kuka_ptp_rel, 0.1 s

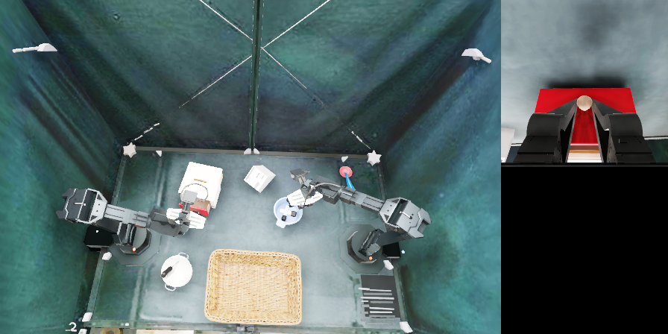R joints -37 -7 35 9 60 30, 144 -204 68, -8 12 -99, -36 92 14, 5. L joints -2 -17 55 41 54 -106, 101 234 45, 53 -12 -84, 21 98 -1, 16. Camera -281 14 1317, 43 -1 -90, 4 -100 2

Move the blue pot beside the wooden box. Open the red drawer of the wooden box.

R: PTP_REL {A1 1.70, A2 2.26, A3 -2.59, A4 -0.06, A5 0.19, A6 0.44}
R: GRIP(0.0)
L: PTP_REL {A1 -1.44, A2 -0.22, A3 0.06, A4 -0.36, A5 0.86, A6 -0.92}
L: GRIP(0.0)
